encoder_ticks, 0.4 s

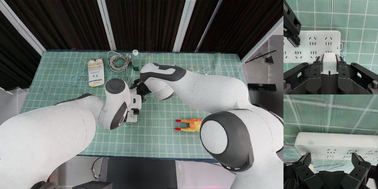R joints -10 48 32 -106 43 144 12, 569 76 41, -12 72 -68, -99 -17 0, 85. L joints -37 11 16 -144 -6 154 24, 439 91 82, 0 1 -100, -100 -8 0, 24. Camera 200 -28 884, 41 5 -91, 8 -100 -2
1936,2589,2411,843,2533,3681,2182,85,1631,2170,2225,411,1982,3804,2326,24

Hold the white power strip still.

1943,2594,2407,839,2533,3702,2178,85,1632,2175,2226,417,1982,3802,2324,0
